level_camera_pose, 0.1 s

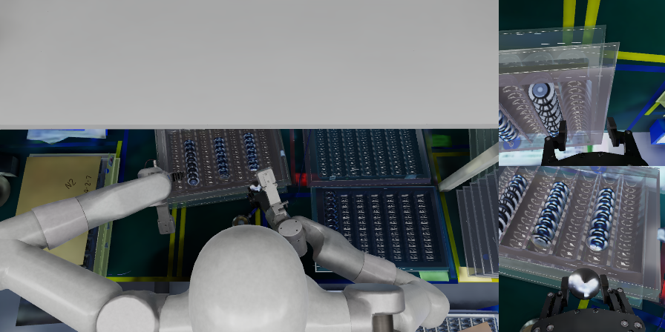R 16 1113 320, -34 63 70, 91 2 42, 40. L -255 1096 357, -6 91 40, -99 0 -14, 52. Camera 1222, -1 94 33, 100 1 0
R504778330466563570591502542040 L436774339494591540401500486052

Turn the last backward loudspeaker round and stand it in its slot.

R506776337464564568588500547024 L436774339494591540401500485052
